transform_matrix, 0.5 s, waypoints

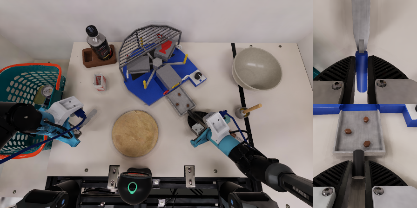R 270 -172 18, 67 46 -59, 57 -82 0, 16. L 206 275 56, 1 0 -100, -63 -78 -1, 15. Camera 145 -25 588, 30 0 -95, 1 -100 0
right matrix: 0.483 0.570 0.665 0.270 0.339 -0.822 0.458 -0.172 0.808 0.004 -0.590 0.018; gripper: 0.016
left matrix: 0.779 -0.626 0.009 0.206 -0.627 -0.779 0.002 0.275 0.005 -0.007 -1.000 0.056; gripper: 0.015

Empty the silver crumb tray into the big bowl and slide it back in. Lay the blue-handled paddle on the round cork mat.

right matrix: 0.479 0.574 0.664 0.270 0.343 -0.819 0.459 -0.171 0.808 0.008 -0.590 0.019; gripper: 0.000
left matrix: 0.782 -0.623 0.015 0.207 -0.623 -0.782 0.003 0.274 0.010 -0.011 -1.000 0.060; gripper: 0.000
